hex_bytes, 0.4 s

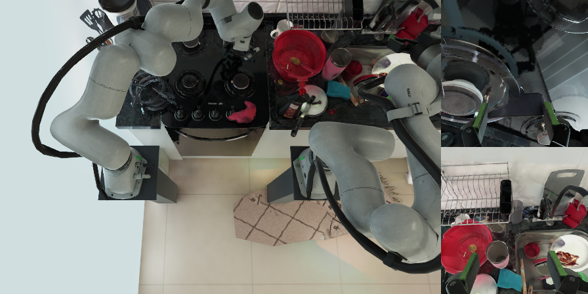R 622 788 600, 0 55 84, 100 1 0, 90. L 54 1174 831, -25 95 21, -70 -2 -71, 75. Camera 1227, 1 96 27, 100 -1 0

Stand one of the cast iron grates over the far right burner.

8008008008008008000128017FC80280D7F48019FD
